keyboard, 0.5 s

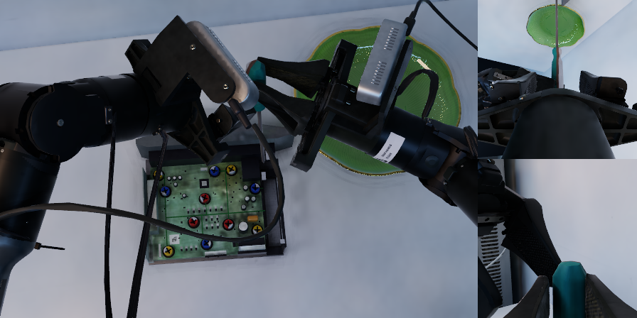R 23 619 295, -92 -17 36, 37 0 93, 20. L -15 620 276, 62 68 39, -57 6 82, 58. Camera 960, 0 95 32, 100 0 0

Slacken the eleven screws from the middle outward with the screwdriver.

R> r1 w1 x20 L> d2 f5 w2 x1
